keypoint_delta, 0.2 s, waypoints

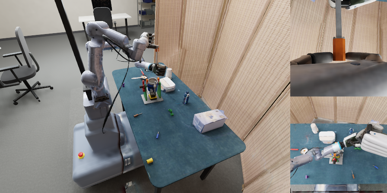R 74 318 861, 82 54 21, -33 14 93, 20, tips -7 110 106, -24 131 133, -28 82 82, -48 88 81, -64 89 70. L 75 443 841, -40 -56 -72, 89 -5 -45, 23, tips -17 108 104, -2 130 135, 8 89 66, 27 85 67, 45 85 61. Camera 873, -1 65 76, 100 1 0

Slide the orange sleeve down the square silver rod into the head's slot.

R504500490487507537496501499t500500500i500501500 L500500500480502511521499490t500500500i500500500r500500500
